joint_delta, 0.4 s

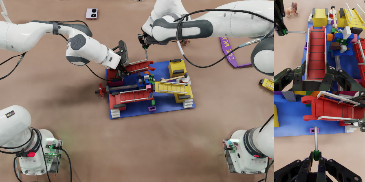R joints 21 36 22 -95 -1 138 -148, 521 -22 126, -3 26 -97, -13 96 26, 17. L joints 36 68 -76 -132 93 146 -19, 377 69 112, 9 -53 -84, -99 -17 0, 52. Camera -94 15 1027, 35 1 -94, 1 -100 -1

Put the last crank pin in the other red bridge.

R500500500500500500500484 L515494496484501499498460
